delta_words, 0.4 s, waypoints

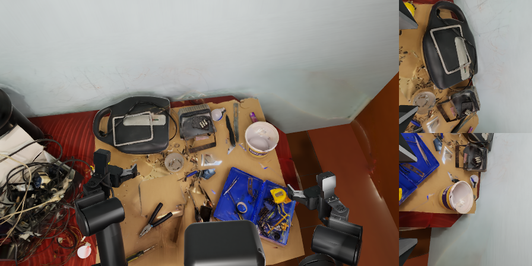R 360 1038 328, -25 58 77, 95 1 30, 107. L -289 1045 405, 23 58 78, 97 -4 -26, 107. Camera 1292, 0 89 45, 100 0 0

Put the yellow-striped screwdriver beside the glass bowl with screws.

L right 1 down 18 near 34 tipnear 3 cw 5 tipleft 1 close 10
